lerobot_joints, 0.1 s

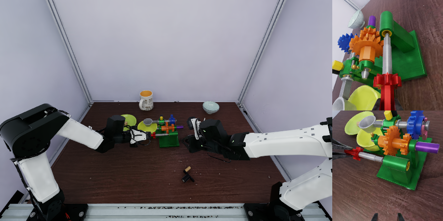R joints 55 82 40 8 8 29, 256 -87 136, 59 58 -56, 48 -81 -33, 20. L joints -35 103 39 38 26 58, 325 92 92, 42 -81 -41, -75 -6 -66, 14. Camera -171 6 665, 77 -1 -63, 0 -100 1
{"right_j1.pos": 55.2, "right_j2.pos": 81.6, "right_j3.pos": 40.0, "right_j4.pos": 7.6, "right_j5.pos": 8.2, "right_j6.pos": 28.6, "right_grip.pos": 21, "left_j1.pos": -34.6, "left_j2.pos": 102.9, "left_j3.pos": 38.6, "left_j4.pos": 37.9, "left_j5.pos": 25.8, "left_j6.pos": 58.1, "left_grip.pos": 14}

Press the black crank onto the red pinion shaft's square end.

{"right_j1.pos": 55.2, "right_j2.pos": 81.6, "right_j3.pos": 40.0, "right_j4.pos": 7.6, "right_j5.pos": 8.2, "right_j6.pos": 28.6, "right_grip.pos": 20, "left_j1.pos": -35.3, "left_j2.pos": 103.7, "left_j3.pos": 39.4, "left_j4.pos": 38.3, "left_j5.pos": 25.0, "left_j6.pos": 57.6, "left_grip.pos": 0}
